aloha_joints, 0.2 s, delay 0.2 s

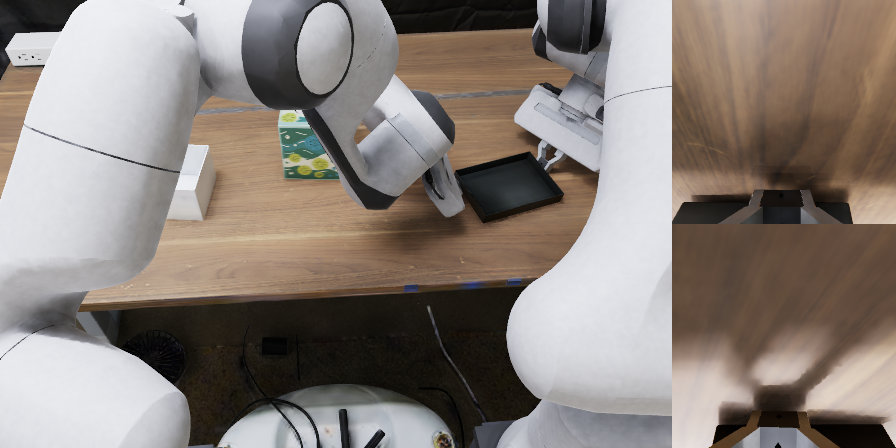R joints -7 50 -18 -94 32 106 65, 536 -412 17, -34 47 -81, -87 -49 9, 0. L joints -30 49 -15 -101 -63 158 -27, 484 -228 22, -6 -59 -80, 100 0 -7, 0. Camera -192 30 745, 64 -4 -76, -8 -100 -1
[-0.518, 0.848, -0.261, -1.765, -1.092, 2.763, -0.470, 0.00, -0.125, 0.867, -0.308, -1.641, 0.560, 1.855, 1.143, 0.00]

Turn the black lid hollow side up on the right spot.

[-0.538, 0.782, -0.218, -1.828, -1.042, 2.749, -0.518, 0.00, -0.165, 0.793, -0.312, -1.675, 0.549, 1.820, 0.993, 0.00]
